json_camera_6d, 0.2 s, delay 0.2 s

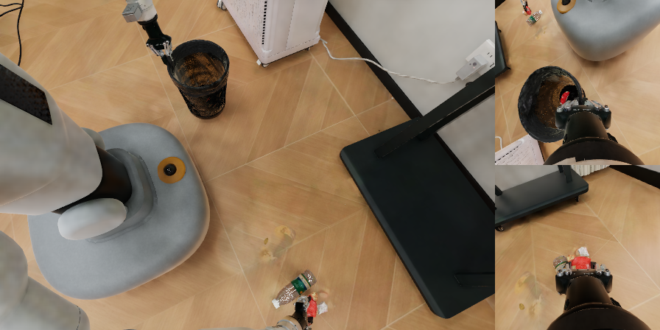R 224 497 853, 53 13 84, 6 98 -19, 57. L -297 -383 951, 19 57 80, -98 3 22, 12. Camera 1049, 0 -34 -94
{"right": {"position": [0.224, 0.497, 0.853], "rotation": [0.845, -0.147, -0.514, 0.057, 0.981, -0.187], "gripper": 0.057}, "left": {"position": [-0.297, -0.383, 0.951], "rotation": [-0.102, 0.821, -0.562, -0.976, 0.026, 0.215], "gripper": 0.012}}

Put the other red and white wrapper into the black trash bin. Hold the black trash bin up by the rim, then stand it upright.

{"right": {"position": [0.238, 0.406, 0.776], "rotation": [0.786, -0.379, -0.489, 0.324, 0.925, -0.198], "gripper": 0.015}, "left": {"position": [-0.220, -0.330, 0.901], "rotation": [-0.286, 0.789, -0.544, -0.944, -0.133, 0.303], "gripper": 0.000}}
